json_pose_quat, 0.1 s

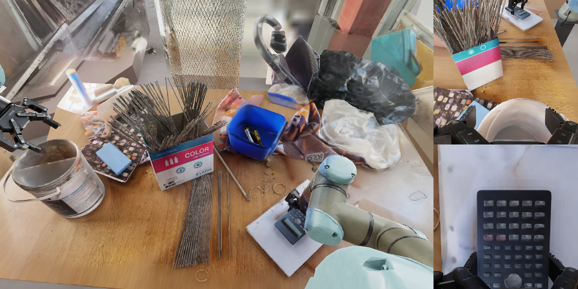R 364 -300 32, 0 0 -100, -76 -65 0, 84. L 440 462 301, 0 -64 -77, -100 0 0, 87. Camera 54 -40 789, 63 5 -77, 7 -100 0
{"right": {"position": [0.364, -0.300, 0.032], "rotation": [0.001, 0.907, -0.421, -0.002], "gripper": 0.084}, "left": {"position": [0.440, 0.462, 0.301], "rotation": [0.241, 0.666, -0.664, 0.239], "gripper": 0.087}}

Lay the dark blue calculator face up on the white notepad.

{"right": {"position": [0.363, -0.300, 0.028], "gripper": 0.088}, "left": {"gripper": 0.088}}
